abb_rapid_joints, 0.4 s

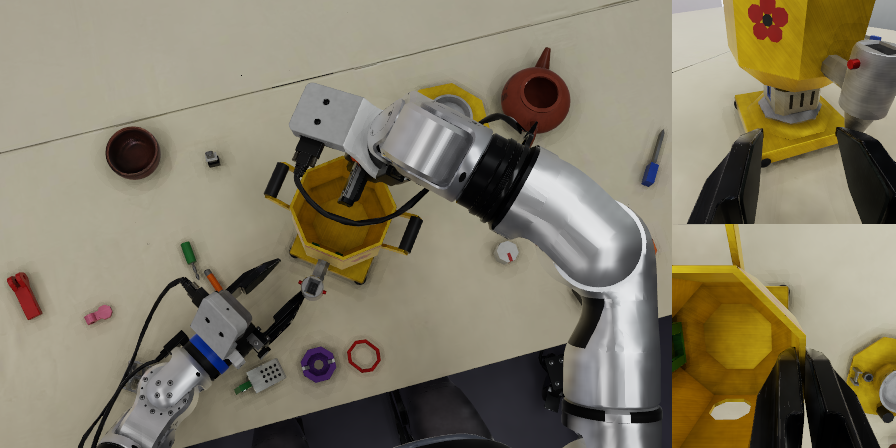R joints -107 -34 81 28 78 74 24, 343 -36 133, 18 25 -95, 81 -58 0, 3. L joints -23 62 -62 -1 -52 -32 -18, 254 63 59, 53 -84 -13, -84 -54 6, 40. Camera 139 34 833, 21 -5 -98, -22 -97 0
T_ROB_R: MoveAbsJ [-106.9,-34.5,81.3,28.5,78.1,73.9,24.5], vmax, fine, tool0;
T_ROB_R: g_MoveTo 3.0;
T_ROB_L: MoveAbsJ [-23.4,62.1,-61.6,-1.4,-52.0,-31.9,-17.6], vmax, fine, tool0;
T_ROB_L: g_MoveTo 40.5;

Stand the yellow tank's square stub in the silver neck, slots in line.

T_ROB_R: MoveAbsJ [-107.4,-34.4,82.2,28.6,78.4,73.6,24.7], vmax, fine, tool0;
T_ROB_R: g_MoveTo 16.4;
T_ROB_L: MoveAbsJ [-24.2,64.4,-61.7,-2.7,-51.7,-30.5,-18.6], vmax, fine, tool0;
T_ROB_L: g_MoveTo 40.9;
